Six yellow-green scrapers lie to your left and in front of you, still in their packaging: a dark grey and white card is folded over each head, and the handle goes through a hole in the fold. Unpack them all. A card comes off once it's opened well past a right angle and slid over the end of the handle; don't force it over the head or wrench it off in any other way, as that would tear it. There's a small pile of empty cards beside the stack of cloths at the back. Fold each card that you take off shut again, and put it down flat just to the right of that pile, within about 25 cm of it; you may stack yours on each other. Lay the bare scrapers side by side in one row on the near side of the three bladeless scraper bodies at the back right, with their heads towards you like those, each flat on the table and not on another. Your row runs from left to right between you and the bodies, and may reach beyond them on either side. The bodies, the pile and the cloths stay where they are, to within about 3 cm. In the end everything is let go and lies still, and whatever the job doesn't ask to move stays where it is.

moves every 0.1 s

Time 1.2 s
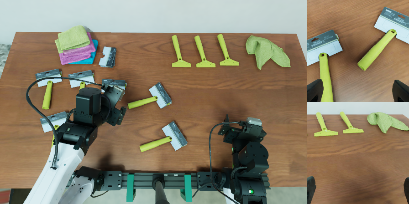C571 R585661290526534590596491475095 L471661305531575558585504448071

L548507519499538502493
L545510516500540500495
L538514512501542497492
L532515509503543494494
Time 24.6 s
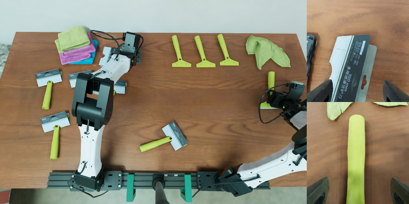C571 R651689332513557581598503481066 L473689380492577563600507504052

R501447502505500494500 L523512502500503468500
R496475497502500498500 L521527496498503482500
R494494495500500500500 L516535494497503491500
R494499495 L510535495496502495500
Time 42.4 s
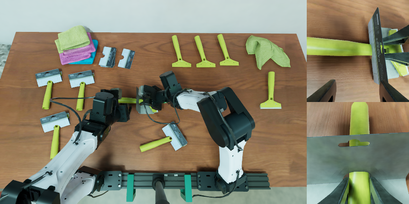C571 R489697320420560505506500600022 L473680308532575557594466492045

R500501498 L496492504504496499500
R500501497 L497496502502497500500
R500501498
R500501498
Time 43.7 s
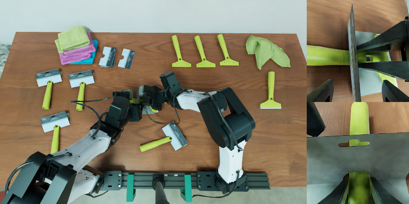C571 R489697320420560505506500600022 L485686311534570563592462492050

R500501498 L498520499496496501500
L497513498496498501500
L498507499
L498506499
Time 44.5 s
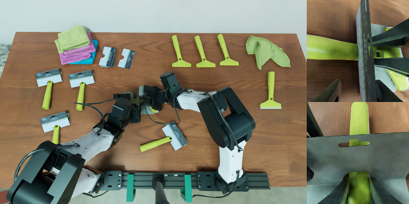C571 R489697319420560504506501600022 L484691310532573560593463496033

L501495512501500500495
L501494512
L501494511501500499469
L501495510501500499469
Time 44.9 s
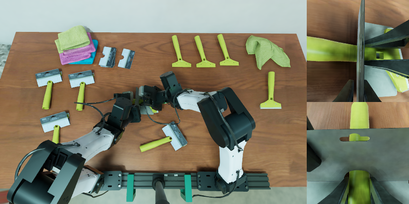C571 R489697319420560504506501600022 L485691310532573560593463496005

L501495510501500500491
L500496508
L501497505
L500497504
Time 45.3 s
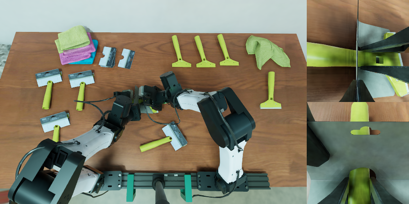C571 R489697319420560504506501600022 L485691312532573560593463496001

R499485503501500501490 L502480508504500499500
R499470506503500502490 L503463511506500498500
R505462505503500502490 L501454511507500497500
R509455508505500503490 L498449513509499497500
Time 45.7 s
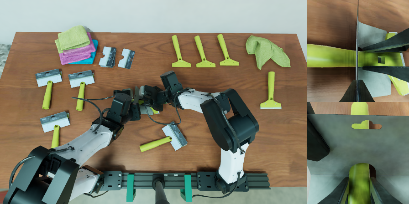C571 R491694318422562503507505600022 L485687311533576556593463496001

R519458508506499504490 L494453514509498497500
R528464507506498504490 L489461512508498498500
R538473504506498504490 L482471510507497500500
R543479503506498503490 L479476510507497501500
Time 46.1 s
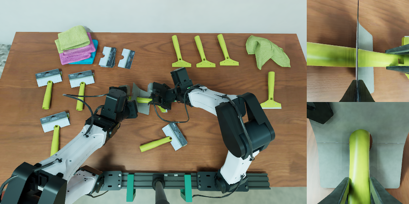C571 R501689317422562502508507599023 L482681311535576555592461496001

R545483503506498503490 L479481510507497501500
R545486503507497503490 L479484510507497501500
R544484505509500503490 L478487510507497503500
R543480507511502503490 L476489510507495506500
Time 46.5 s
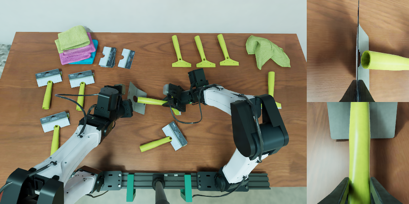C571 R517691314422563501511513599023 L477679312535575557592460495001

R545469511512516502490 L484493508507496514500
R545453518515528504490 L497496503506499519500
R555449524514535505490 L503502501505500528500
R564456525509537505490 L506506500504500534500
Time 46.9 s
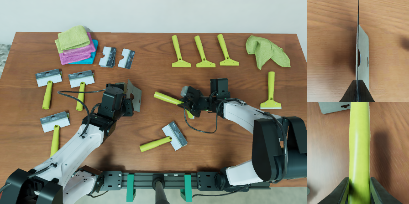C571 R535686315428563528539504592023 L477678313521577560598479493001

R573469525506534505490 L504511500504498541500
R577473524507531504490 L502514499504497545500
R580472526509528503490 L501516498505497548500
R582471527511526502490 L501514499507497548500
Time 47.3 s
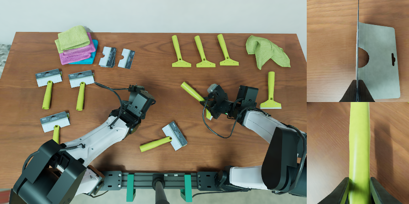C571 R562686318442564550571508570023 L482685313487579560597523490001

R583471527513525501490 L501511500509497546500
R583473527513524500490 L501509501510497543500
R582477527512524500490 L501504502511497537500
R583479528511525499490 L501501503512497532500
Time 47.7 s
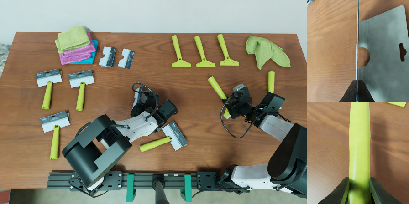C571 R588688320461563567589507545023 L484691313455565561576564488001

R583478531512528498490 L500492503511498523500
R582479531511530497490 L499488501510498516500
R570486527509533498490 L501468509510499505500
R561491524509536498490 L504452517511499497500
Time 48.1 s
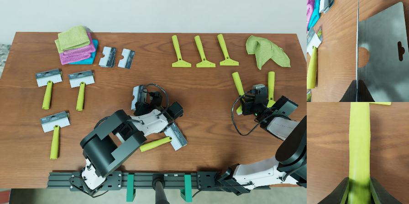C571 R610690326488560579599501515023 L485688315445555563566575492001

R541495518508534499490 L496448542509498495500
R523504509505532502490 L486447566507497495500
R511499508504522502490 L474467589503498499500
R507489511505513500490 L470489596498501504500
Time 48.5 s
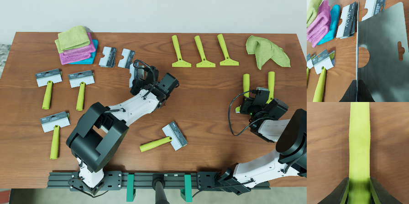C571 R616696325511561578599502485023 L480673340446552566574567507001

R509480514507507498490 L473508591493503507500
R508476517508502497490 L475523582489504509500
R506475517508500497490 L484523567490505506500
R504475518509499497490 L490518557493504502500
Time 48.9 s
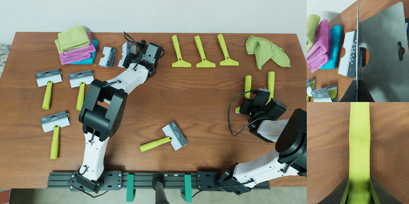C571 R617697324514562577598502480023 L470678369443554563570571503001

R504475518509498497490 L498513529495503501500
R504476517508498497490 L503513507496502500500
R504479514507498497490 L505511495497502500500
R503481513506498497490 L506509495
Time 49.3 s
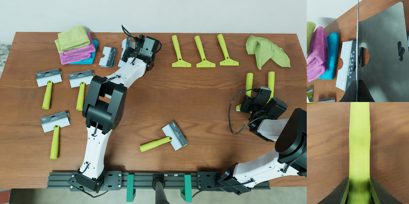C571 R618694327515559579598501480023 L469679374444555562571571500001

R502484509505498498490 L505508495
R500490506503499499490 L505508495
R500495503 L504508495
R500498501 L504508495
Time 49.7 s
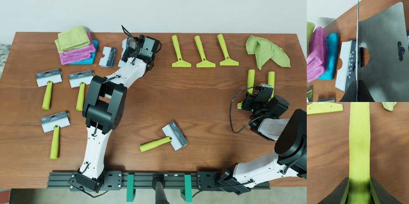C571 R618691329515556581598501481023 L469679374445555562571571500001

L503508495
L502508495
L501508495
L501506496
L502503498
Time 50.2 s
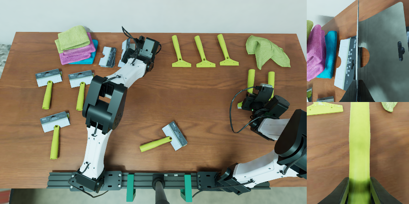C571 R618691329515556582598501481023 L469681373444556561571571499001

L502502499
L502501499
hold
hold
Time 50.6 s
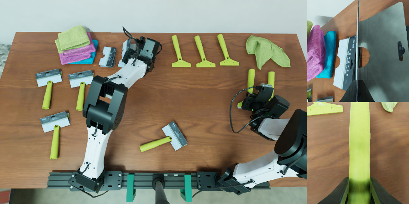C571 R618691329515556582598501481023 L470681373445556562571571499001

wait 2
R495511500 L499510502
R489521500 L498520504
R485530497 L498524504
R484544488493501504490 L497522502
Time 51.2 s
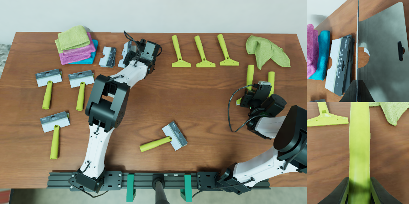C571 R616690333515549586599499484023 L470687374445556562571571499001

R489538484492502504490 L496511502
R493530484492502503490 L497501502
R495523486493502503490 L497497502
R495522487494502502490 L497496502
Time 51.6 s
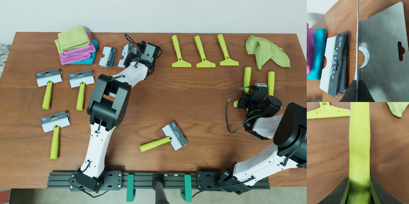C571 R615693332514551585599500484023 L470689374445556561570571498001

R495522487494502502490 L500497502500499498520
R495522487493502503490 L503497502501499495520
R496520488494501503540 L510495505501499480533
R498511493496501501540 L517492509502499466520
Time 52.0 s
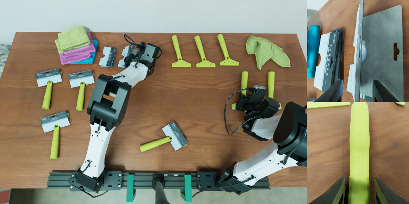C571 R614697330514554583598501483046 L472692372449562559576565497035

R503488505500501500534 L521482516503499449521
R509466517502500498506 L518468524506498438513
R511444521505500497500 L514459527508497436506
R512427524508500495500 L515460526508499438500
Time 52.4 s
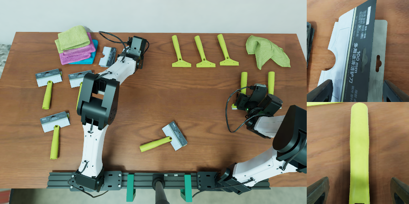C571 R614693330513559580598502482066 L473693377484579559598518503052

R507436514508500495500 L519477516506501454500
R502451504506500497500 L520496505503503469500
R500476498503500499500 L518510499501503484500
R499490498502500500500 L514517498500503493500
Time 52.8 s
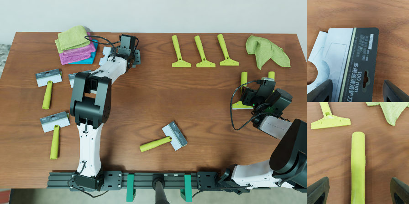C571 R615682331515556581598501482066 L476693381506577563599489504052

R500495499 L507518498499502497500
R500496499 L504521496498502499500
R501494500 L504516495498502499500
R501494500 L504510496498502499500
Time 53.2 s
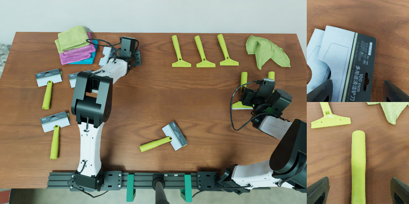C571 R615683331514557581598501482066 L477696381507576565599488504052

R501494500 L504510495497502499500
R501494500 L504510495497502499500
R501494500 L504510495497502499500
R501494500 L504510495497502499500
R501494500 L504510495497502499500
R501495500 L504510495497502499500
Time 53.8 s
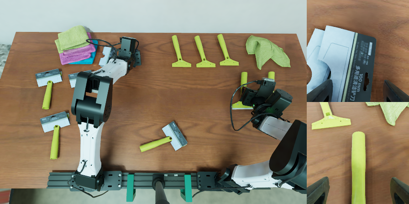C571 R615682331515556581598501482066 L477696381507576565599488504052

R501497500 L504509495497502499500
L503509495497502499500
L503509496497502499500
L503508496497501499500
L503508496
L503507497
L503507497
L503507497
L503507497
L503507497
L503507497
L503507497
L503507497
L503507497
L503507497
L504485504500501499500
L506463511503501498500
